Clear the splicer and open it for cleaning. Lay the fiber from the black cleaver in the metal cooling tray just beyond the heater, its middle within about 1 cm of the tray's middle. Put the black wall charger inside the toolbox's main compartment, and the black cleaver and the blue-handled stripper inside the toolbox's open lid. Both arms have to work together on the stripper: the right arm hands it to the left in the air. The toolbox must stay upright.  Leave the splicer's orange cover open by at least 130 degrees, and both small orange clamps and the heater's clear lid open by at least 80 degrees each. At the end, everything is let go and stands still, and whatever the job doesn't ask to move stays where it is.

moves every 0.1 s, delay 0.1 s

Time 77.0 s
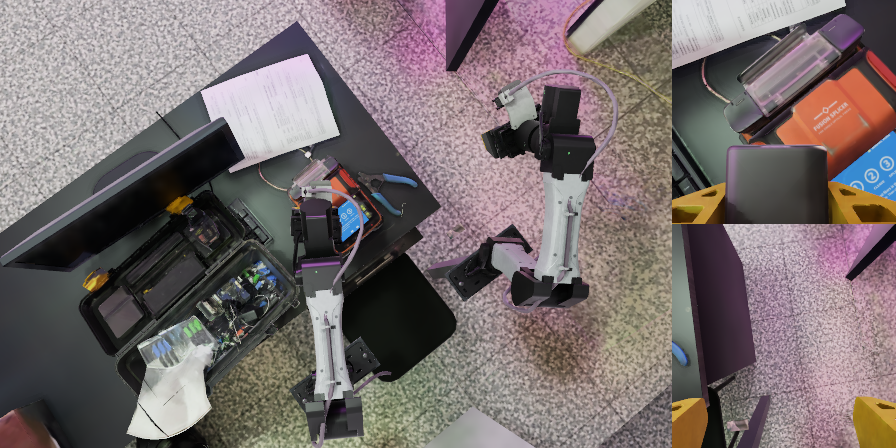C584 R587793327476588542587500549064 L489812286490581557599510503038

L485508464497525502500
L487507465498526502500
L488507466499527502500
L488507467499527501500
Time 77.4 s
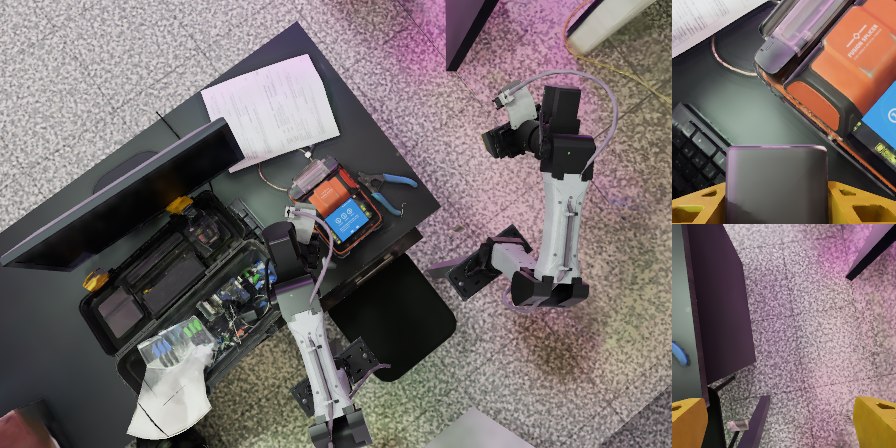C584 R587793327476588542587500549064 L479813274497584555598513486038

L489507467499528501500
L488505467500528501500
L488501471503528502500
L489498478505526502500
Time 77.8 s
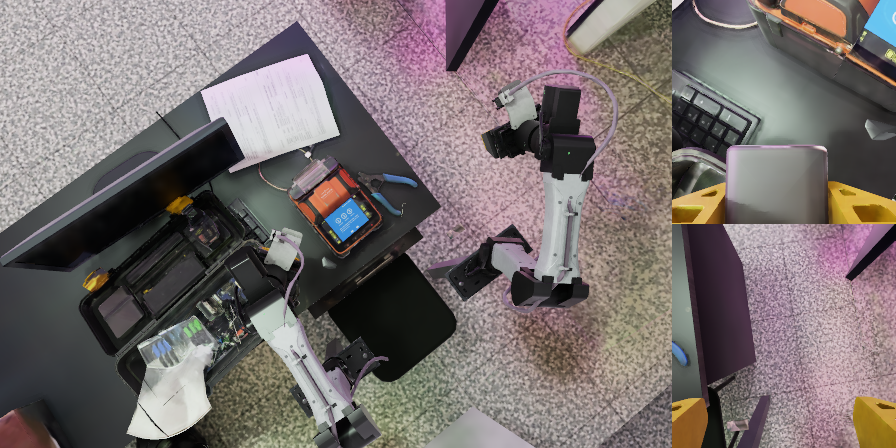C584 R587793327476588542587500549064 L472815261507587549594510467038

L490495486506524502500
L492495490506521502500
L494496493506518501500
L496497494505515501500
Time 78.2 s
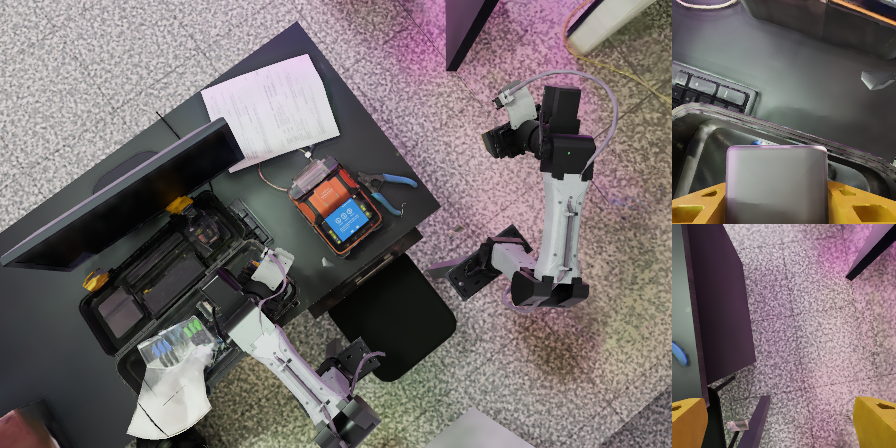C584 R587793327476588542587500549064 L467815253515587546587511451038

L497497497505513500500
L497497498505511500500
L497497498505509499500
L498498498504508499500
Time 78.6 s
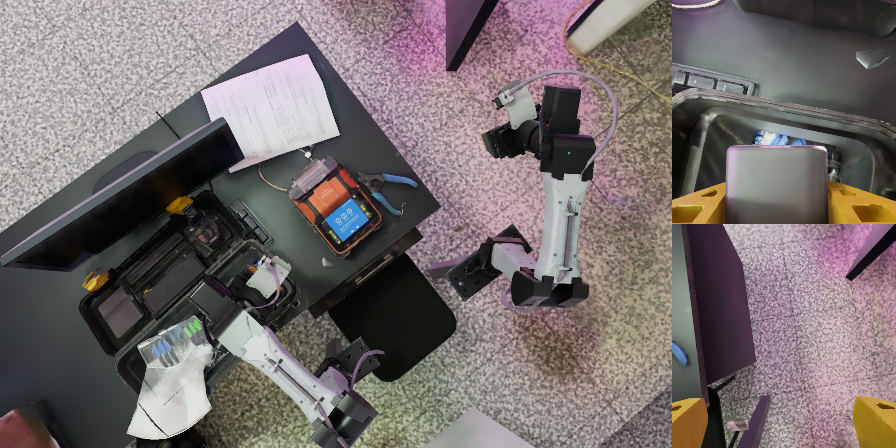C584 R587793327476588542587500549064 L464815250518587545582513444038

L498498498504508499500
L499498499504507499500
L500497502504506498500
L502497504504504498500
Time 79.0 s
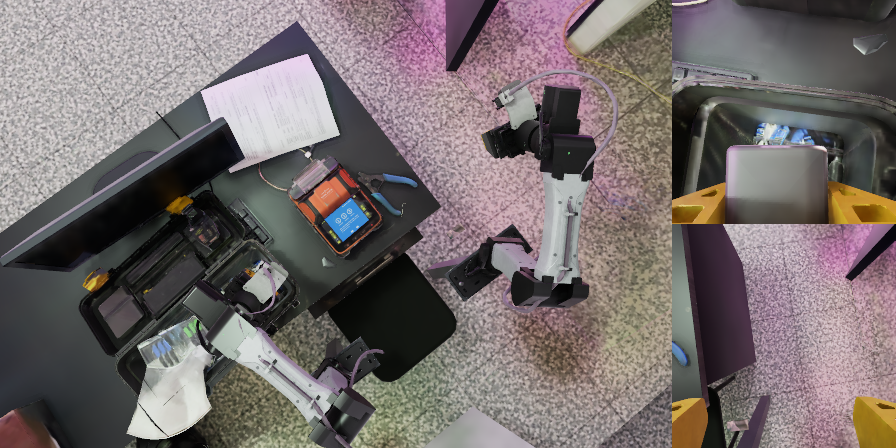C584 R587793327476588542587500549064 L463815248519588544578514440038

L503498504504503497500
L503498504504502497500
L503498504504502497500
L503499503503502497500
